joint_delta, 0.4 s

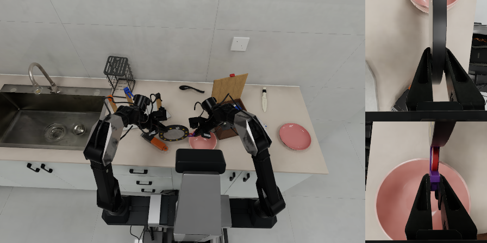R joints 33 133 -100 42 30 -61, 333 -25 127, -7 56 -82, 99 13 1, 7. L joints -18 107 -73 31 -39 57, 314 130 199, 9 -69 -71, -99 -12 0, 11. Camera -172 47 1051, 53 0 -85, 2 -100 2

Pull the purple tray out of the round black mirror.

R490491523490501494515 L500500500500500501489
